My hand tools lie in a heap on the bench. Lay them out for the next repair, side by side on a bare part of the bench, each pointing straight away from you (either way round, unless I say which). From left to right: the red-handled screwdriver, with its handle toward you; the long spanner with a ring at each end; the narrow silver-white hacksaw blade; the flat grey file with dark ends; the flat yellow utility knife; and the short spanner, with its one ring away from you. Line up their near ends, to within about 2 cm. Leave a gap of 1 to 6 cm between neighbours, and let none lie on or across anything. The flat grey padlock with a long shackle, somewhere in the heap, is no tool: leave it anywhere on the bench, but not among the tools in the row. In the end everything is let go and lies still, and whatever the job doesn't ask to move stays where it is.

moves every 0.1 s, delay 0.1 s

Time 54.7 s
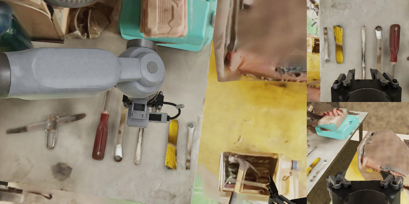C575 R579757275490558581599499513090e557715130 L491769316501600499401501511040e419645296

L474490514
L488496505
L495499502
L499500500
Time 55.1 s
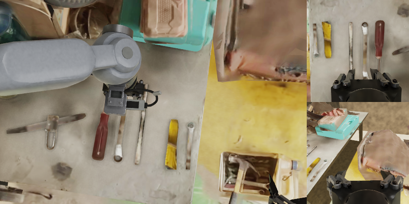C575 R579757275490558581599499513090e557715130 L485767320501600500401501510040e412643294

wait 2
L498501500e502497500
L494504498500502501500e504491498
L487508496501503501500e506484496
L477510494501503501500e508476494
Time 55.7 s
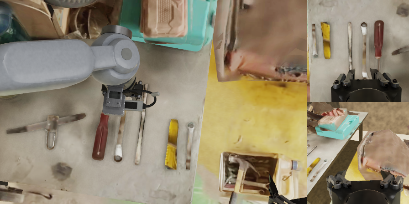C575 R579757275490558581599499513090e557715130 L483768319501600500401501512040e414639293

L466511493500503502500e510470491
L457509494500502503500e512466488
L449506493500501503500e513463485
L442501493499500503500e513462482
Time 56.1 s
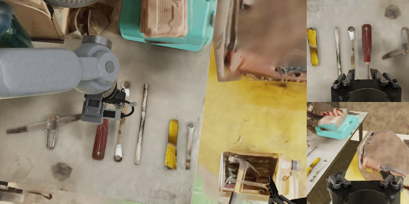C575 R579757275490558581599499513090e557715130 L469772316501600500401500515040e418627289

L437496493499498503500e512462479
L437490494500495502500e512464477
L440486492500494501500e511466477
L446483493500494500500e510471478
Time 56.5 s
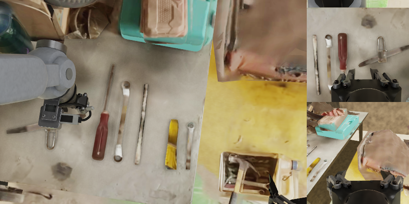C575 R579757275490558581599499513090e557715130 L447769313500600499401500511040e422613281

L455483493500494500500e508476481
L466485494500494500500e506483485
L479491496500496500500e504490490
L490496498e502496496
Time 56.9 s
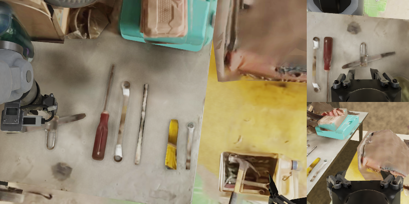C575 R579757275490558581599499513090e557715130 L434764311501600500400501503040e425606275

L497499499
hold
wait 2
L500509493502501500500
L500518487504502500500
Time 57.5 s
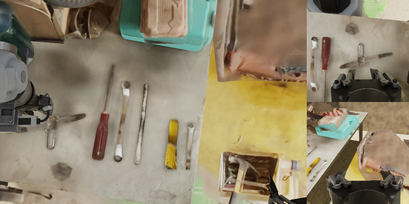C575 R579757275490558581599499513090e557715130 L433764311501600502400501504040e424607276

L500535474506504500500e477520514
L499545468508506500500e473531522
L504549472504504498500
L503547484501502499500
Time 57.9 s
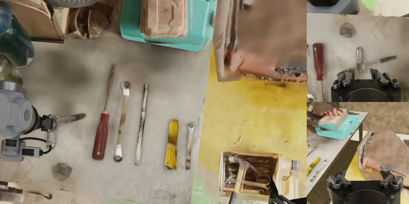C575 R579757275490558581599499513090e557715130 L433780302501599512401500510040e418615281

L501535497
L501524500e493524513
L501514503e491516507
L501511503
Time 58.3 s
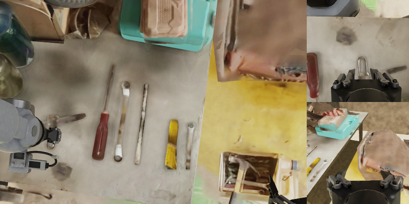C575 R579757275490558581599499513090e557715130 L433790302501599512401500511040e417625288

L501506503
L501502502
hold
hold
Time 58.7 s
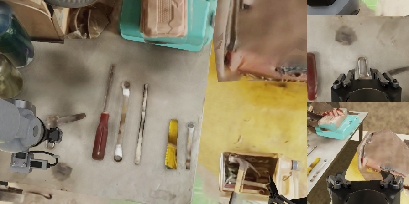C575 R579757275490558581599499513090e557715130 L433792302501599512401500511040e417628289

hold
L501500501501500500461
L500500501501500500461
L500501499500500500472
L500501498499500500476
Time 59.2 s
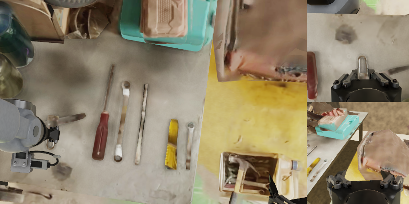C575 R579757275490558581599499513090e557715130 L433792303501599513401500511025e417628289

L500501499499500500476
L500501499500500500476
L500492498
L500484497
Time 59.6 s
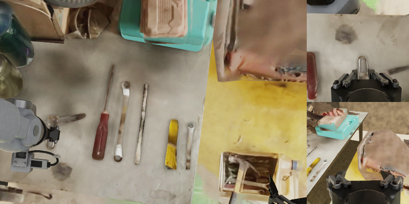C575 R579757275490558581599499513090e557715130 L434791302502599513401500511025e416625287

L499469496495500500490
L498460495490500501490
L500461503492500501490
L500468506495500501490
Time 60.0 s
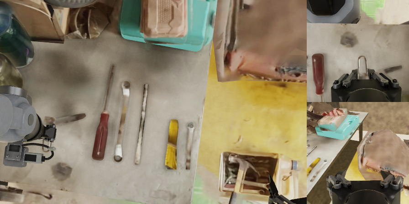C575 R579757275490558581599499513090e557715130 L434778300501600502401501511025e416616282

L499483504e493489490
L499494504e492498496
hold
hold
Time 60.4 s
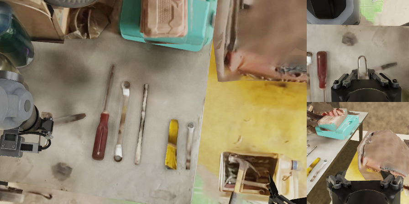C575 R579757275490558581599499513090e557715130 L433773301500600500401500511025e415612278

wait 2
L494501496500513500490
L488503491500527500490
L485504486499532500490
L486504487499534500490
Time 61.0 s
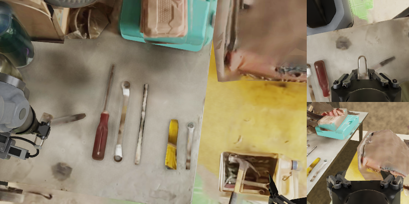C575 R579757275490558581599499513090e557715130 L430774299501600500410500543025e415612278

L488505490499535500490
L489506489499535501490
L489511489500535501490
L490515489499536500490e503511509
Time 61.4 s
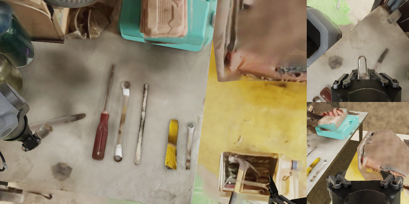C575 R579757275490558581599499513090e557715130 L426777296500600501444499583025e416614280

L492525490498522500490e497521515
L496533494499507500490
L499529496
L501521497
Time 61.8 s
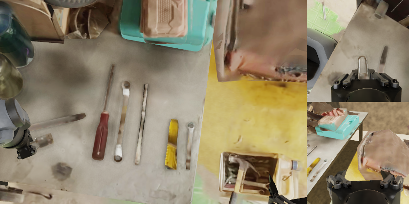C575 R579757275490558581599499513090e557715130 L424787293499600499462500592025e416621285

L501514500
L500510499
L500505499
L501502499
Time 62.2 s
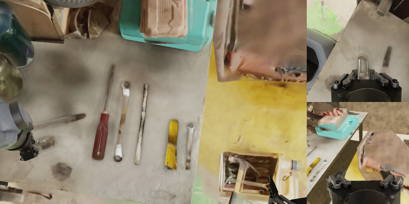C575 R579757275490558581599499513090e557715130 L423791294499600499462500592025e416625288

hold
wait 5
L500501500500500500516
L500501500500500500516
L500500500500500500514
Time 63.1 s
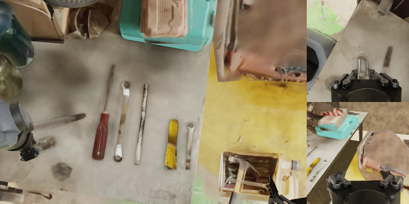C575 R579757275490558581599499513090e557715130 L424791293500600499462500592036e416626288

L500500500500500500505
hold
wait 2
L500489500
L500479500
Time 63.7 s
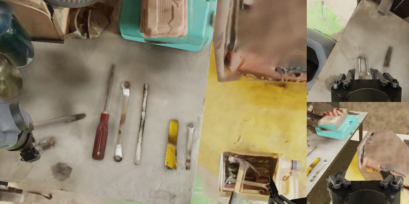C575 R579757275490558581599499513090e557715130 L424790294500600499462501592040e416623286

L499467499
L498460498
L498465499
L498474500
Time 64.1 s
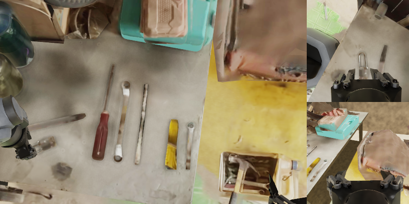C575 R579757275490558581599499513090e557715130 L424777294500600500462500592040e416614280

L498487498e493489488
L498495499e492496494
L500499498
hold
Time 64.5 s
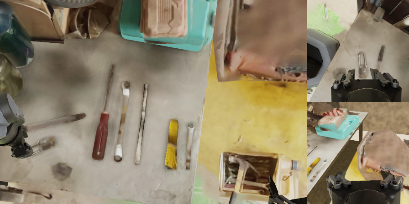C575 R579757275490558581599499513090e557715130 L424774294500600500462500592040e415610276

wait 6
L503503510500503500493
L507506521500505500493
L512513538500510500494
L515517548500514500500
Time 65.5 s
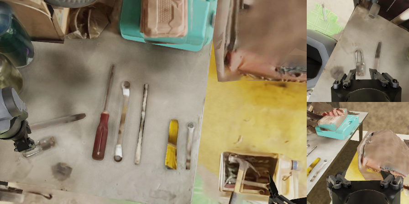C575 R579757275490558581599499513090e557715130 L426776300500600498469501595034e416614280

L512529539501510500500e505533525
L507539523501505500500e498539525
L502535505
L501524502
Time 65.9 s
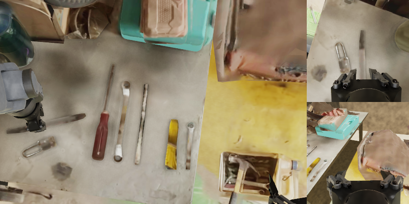C575 R579757275490558581599499513090e557715130 L429788310499600499479501598034e418624288

L501515501
L501511501
L501506501e493506502
L501502501e493503500
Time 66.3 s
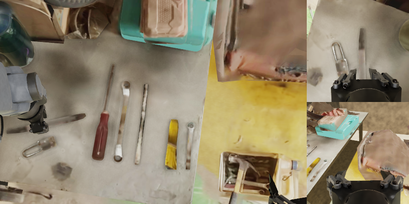C575 R579757275490558581599499513090e557715130 L429792311499600499479501598033e418629290

hold
hold
hold
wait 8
L500501500501500500468
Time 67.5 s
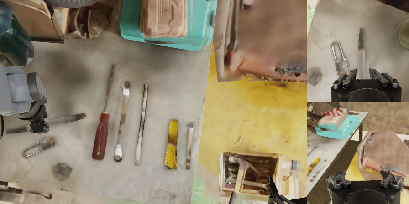C575 R579757275490558581599499513090e557715130 L430792311500600499479501598033e417629290

L500501500501500500468
L500501499500500500478
L500501499499500500484
L500501499499500500484
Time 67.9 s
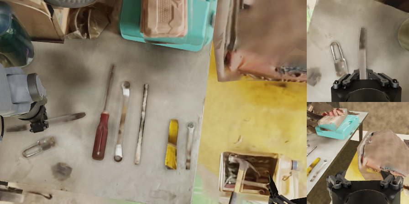C575 R579757275490558581599499513090e557715130 L429792311499600500479500598017e417629290

L500501499500500500484
L500492499
L500484499
L499468500
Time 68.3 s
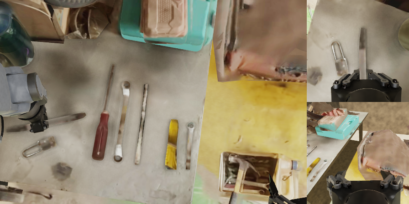C575 R579757275490558581599499513090e557715130 L430789311500600500479500598017e417626288

L498457500
L499460501
L499468500
L498483499
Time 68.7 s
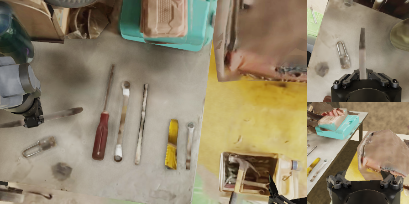C575 R579757275490558581599499513090e557715130 L430775311500600500479500598017e416617282

L498493500e495496495
L498499499e496500499
hold
hold
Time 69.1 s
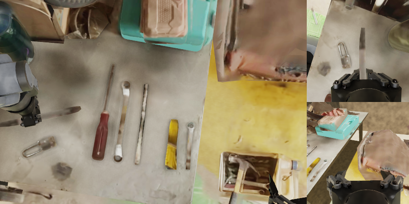C575 R579757275490558581599499513090e557715130 L429774311499600500479500598017e415614280

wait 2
L512500499500497500490
L524501498500493500490
L543502496500486499490
L554503495499480500490
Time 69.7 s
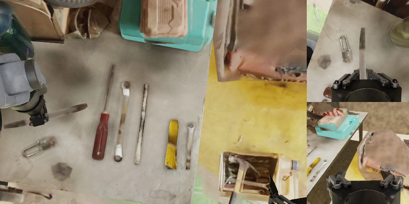C575 R579757275490558581599499513090e557715130 L438773311499600500467499594017e418615282

L563503494499474500490
L565503496500469499490e515515514
L565503495500467499490e517517514
L566503495500466499490
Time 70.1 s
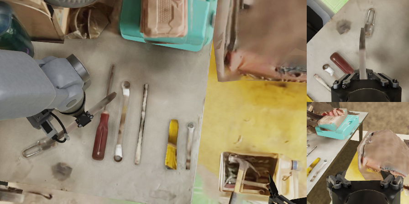C575 R579757275490558581599499513090e557715130 L463774309500600500428500570017e426620286

L567503496500466500490
L566503498500467500490e528521513
L565504498500471500490e522528515
L567505496500473499490
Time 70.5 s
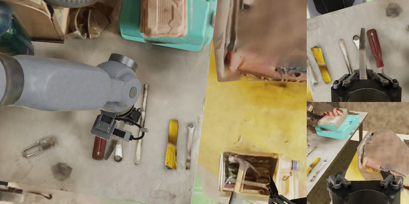C575 R579757275490558581599499513090e557715130 L488775308499600499404500528017e438628291

L551521498501483499490
L531537500501491499490e513548517
L510538499499495500490e495548518
L505529498
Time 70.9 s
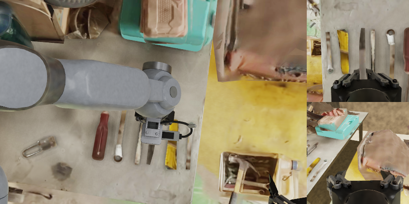C575 R579757275490558581599499513090e557715130 L503786307500600500401500511017e444640296

L502518501
L500512501e487523507
L499506501e486518505
L501503499
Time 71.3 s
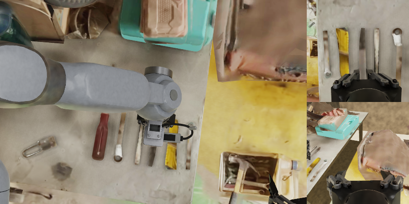C575 R579757275490558581599499513090e557715130 L503791308500600499401500511017e442649299

hold
hold
hold
L500501501500500500516
L500501501500500500516
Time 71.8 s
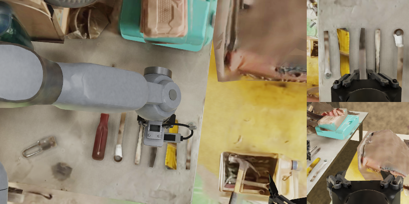C575 R579757275490558581599499513090e557715130 L503791308501600499401501511018e441650299

L500500501500500500514
hold
hold
hold
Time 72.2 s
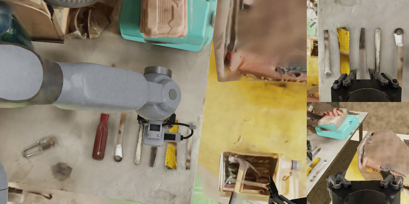C575 R579757275490558581599499513090e557715130 L503791308501600499401501511032e440649299

hold
L499488499
L499477499
L500459507e477485497
L500449514e472483496
L501445527
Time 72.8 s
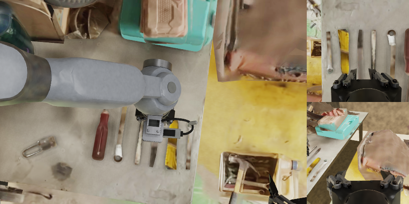C575 R579757275490558581599499513090e557715130 L502778311500600499401500510032e435644298

L500446535
L497451541
L497454540e486490496
L498466529e488498498
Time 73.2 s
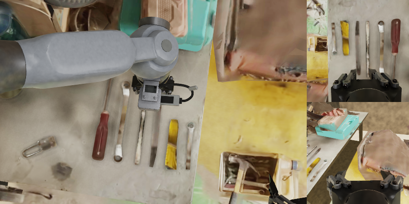C575 R579757275490558581599499513090e557715130 L500758324500600499401500512032e429637295

L501475521
L501488509
L500495505
hold
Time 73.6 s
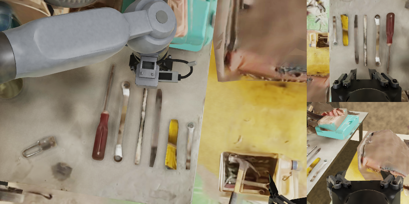C575 R579757275490558581599499513090e557715130 L501752329501600499401501511032e426637295

hold
hold
hold
hold
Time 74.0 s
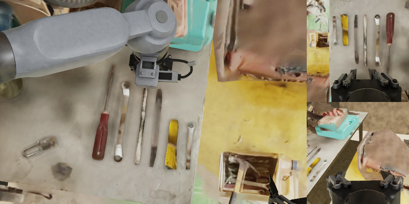C575 R579757275490558581599499513090e557715130 L501752329501600499401501511032e426637295

hold
hold
hold
hold
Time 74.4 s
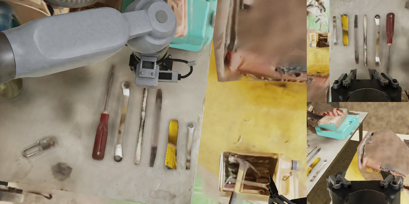C575 R579757275490558581599499513090e557715130 L501752329501600499401501511032e426637295

hold
hold
hold
hold
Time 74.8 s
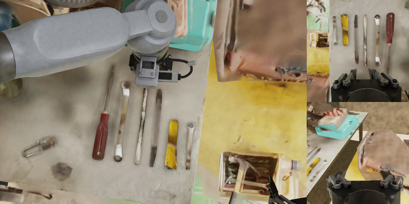C575 R579757275490558581599499513090e557715130 L501752329501600499401501511032e426637295

done
